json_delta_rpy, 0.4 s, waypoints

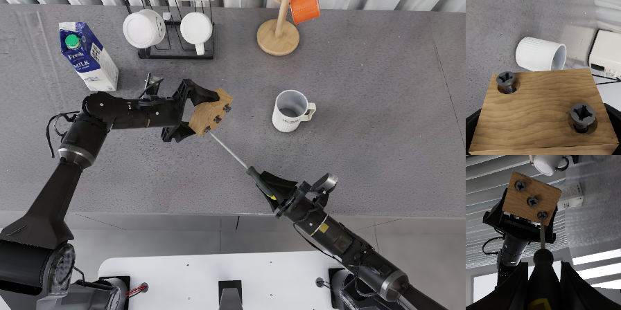R 220 -81 162, 67 74 -1, -18 14 -97, 27. L 375 50 183, 25 -82 -51, 36 -41 84, 88. Camera 66 1 789, 33 -2 -94, -3 -100 1

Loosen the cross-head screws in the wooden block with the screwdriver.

{"right": {"rotation": {"roll": -3.3, "pitch": -3.8, "yaw": -0.1}, "grip": 0.00}, "left": {"position": {"x": -12.7, "y": -16.9, "z": 1.0}, "rotation": {"roll": 0.0, "pitch": 0.1, "yaw": -2.8}, "grip": 0.47}}
